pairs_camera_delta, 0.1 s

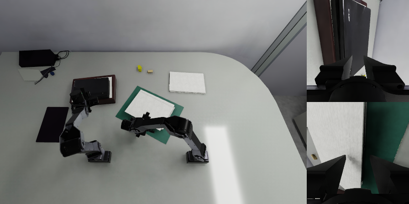R -51 129 1047, 16 -11 98, -40 90 17, 48. L -415 -48 1029, -14 -45 88, -8 -88 -46, 27. Camera 1028, 1 -50 -86

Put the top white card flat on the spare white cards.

R: position x=+2 y=-2 z=+5 rotation rx=+12.1 ry=+6.3 rz=-4.0 grip=-21 | L: position x=+3 y=+15 z=-10 rotation rx=-3.6 ry=+0.8 rz=-0.5 grip=+1
